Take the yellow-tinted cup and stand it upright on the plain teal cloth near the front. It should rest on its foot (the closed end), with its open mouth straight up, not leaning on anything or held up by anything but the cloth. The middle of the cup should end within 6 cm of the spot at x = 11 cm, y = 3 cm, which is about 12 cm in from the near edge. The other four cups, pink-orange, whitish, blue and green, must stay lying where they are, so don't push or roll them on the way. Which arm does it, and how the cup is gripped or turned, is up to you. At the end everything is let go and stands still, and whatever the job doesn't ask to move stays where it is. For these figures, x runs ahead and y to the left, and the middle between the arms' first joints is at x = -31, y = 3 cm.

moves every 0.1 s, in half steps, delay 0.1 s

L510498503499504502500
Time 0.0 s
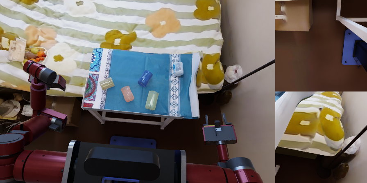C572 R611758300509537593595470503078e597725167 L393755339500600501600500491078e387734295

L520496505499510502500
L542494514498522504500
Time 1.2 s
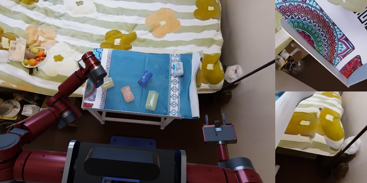C572 R611758300509537593595470503078e597725167 L443759352485599500564510424078e411717308

L588528516500532504500
L572524512500526504500
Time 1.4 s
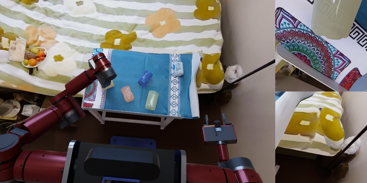C572 R611758300509537593595470503078e597725167 L453763354484599502553511416078e417712309

L556518509503520504500
L536512504502514501500
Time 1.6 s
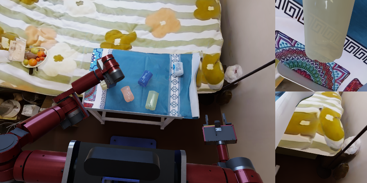C572 R611758300509537593595470503078e597725167 L460766355483598504545512411078e423709309

L520506501500508500500
L510504503
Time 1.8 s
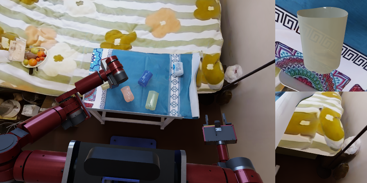C572 R611758300509537593595470503078e597725167 L463767356483598505541512410078e425707309

hold
hold
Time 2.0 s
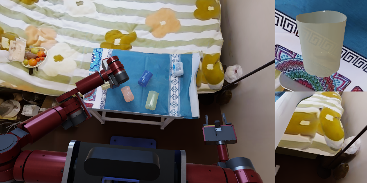C572 R611758300509537593595470503078e597725167 L464767356483598505540512409078e426706309

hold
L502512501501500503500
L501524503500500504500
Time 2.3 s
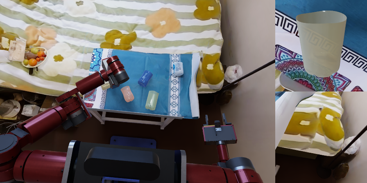C572 R611758300509537593595470503078e597725167 L464768356482598506540512409078e426706308

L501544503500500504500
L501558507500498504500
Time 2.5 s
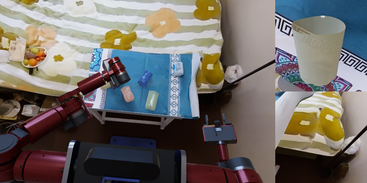C572 R611758300509537593595470503078e597725167 L464771356481598506540513409078e428706308

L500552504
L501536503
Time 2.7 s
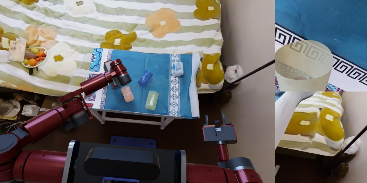C572 R611758300509537593595470503078e597725167 L464778357479598506541514410078e430705307

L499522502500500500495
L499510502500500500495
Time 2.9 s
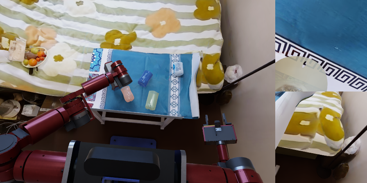C572 R611758300509537593595470503078e597725167 L464781358479598506541514410076e432704307

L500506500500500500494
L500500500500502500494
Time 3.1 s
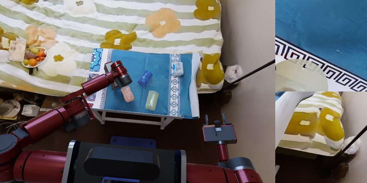C572 R611758300509537593595470503078e597725167 L464782358479598506541514410073e432703307

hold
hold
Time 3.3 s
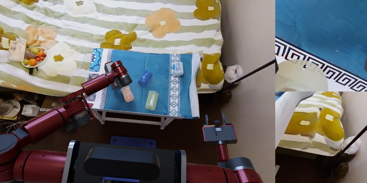C572 R611758300509537593595470503078e597725167 L465782358480598506540514409070e432704307

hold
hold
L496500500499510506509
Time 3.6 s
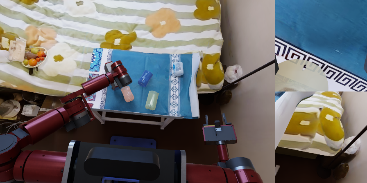C572 R611758300509537593595470503078e597725167 L465782358480598506540514409070e432703307

L492498503497520510509
L478492505493540519500
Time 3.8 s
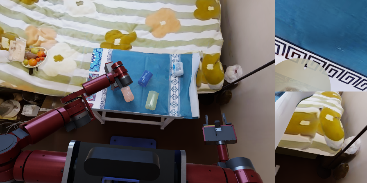C572 R611758300509537593595470503078e597725167 L463782358477597506534514407077e433702306

L461492508491558527500
L457498506494536517500
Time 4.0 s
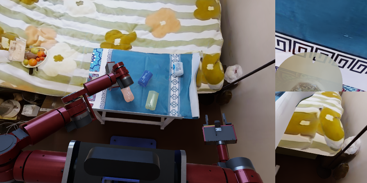C572 R611758300509537593595470503078e597725167 L460781358470595508514513402079e434701306

L452510499497510505500
L465510499499502502495e461550499
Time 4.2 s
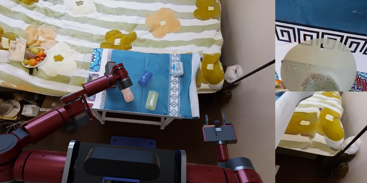C572 R611758300509537593595470503078e597725167 L456781359466594510504512401079e431705306

L480512499500500500495
L495506496499500497494
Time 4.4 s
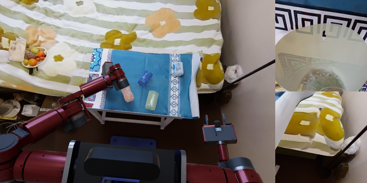C572 R611758300509537593595470503078e597725167 L452782359465593510503512401076e427709306

L496502500500500500494
L500500500500500500495
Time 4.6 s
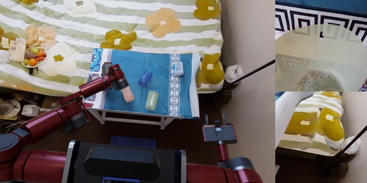C572 R611758300509537593595470503078e597725167 L452782359466594510503512401072e426711306

hold
hold
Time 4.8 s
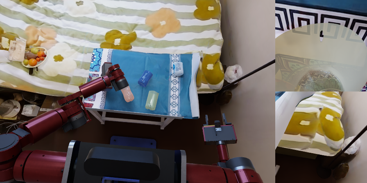C572 R611758300509537593595470503078e597725167 L452782359466593510503512401069e426711306

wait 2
L500500500500500500495
L500500500500500500495
